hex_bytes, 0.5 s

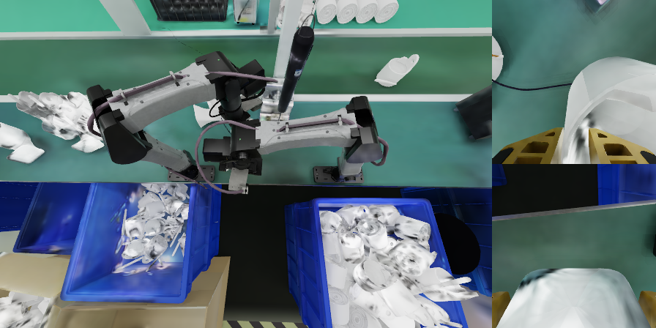R -36 577 152, -8 100 -1, -99 -8 10, 88. L -46 520 302, 4 99 9, 65 4 -76, 16. Camera 692, -3 96 28, 100 3 0

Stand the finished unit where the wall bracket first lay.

80B7FB7FE80481180042A8067FA80280C7FD7EFA3F
